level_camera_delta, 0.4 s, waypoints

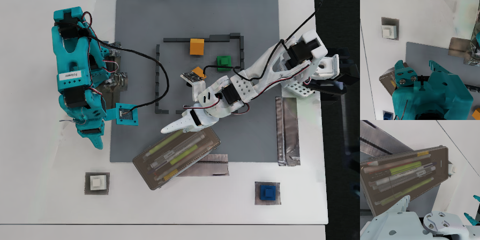R -32 781 100, -60 74 -32, -67 -68 -31, 112. L -196 749 97, 0 99 -16, -11 16 98, 44. Camera 863, -4 99 16, 100 4 0

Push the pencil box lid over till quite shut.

R519467511510500483501 L500501500500498500501
